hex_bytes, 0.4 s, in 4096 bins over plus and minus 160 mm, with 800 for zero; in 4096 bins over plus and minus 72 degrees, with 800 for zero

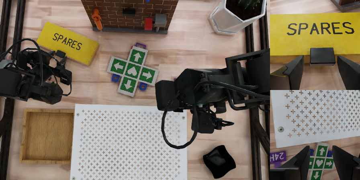R 99 525 35, -44 88 -18, -89 -45 3, 28. L -269 710 221, 31 60 74, 92 1 -40, 41. Camera 742, 0 99 14, 100 0 0

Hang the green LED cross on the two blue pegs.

800800800800800800A6C8228007C77FD8017F978B
